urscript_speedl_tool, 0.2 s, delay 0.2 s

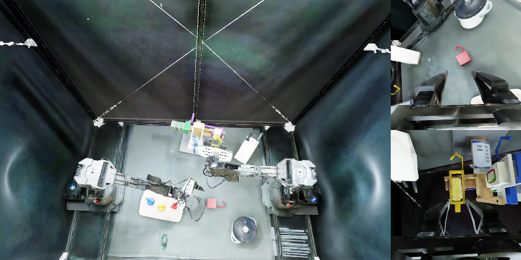R 134 999 425, 13 58 81, -98 -7 20, 38. L 60 1138 181, 74 67 -5, -40 38 -84, 61. Camera 1227, 3 90 44, 100 -3 0

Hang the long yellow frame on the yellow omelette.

speedl(in_tool([0.000, 0.000, 0.000, 0.00, 0.00, 0.00]), a=5) # right
rq_move(145) # right
speedl(in_tool([0.006, 0.021, 0.048, -0.01, -0.35, -0.58]), a=5) # left
rq_move(0) # left
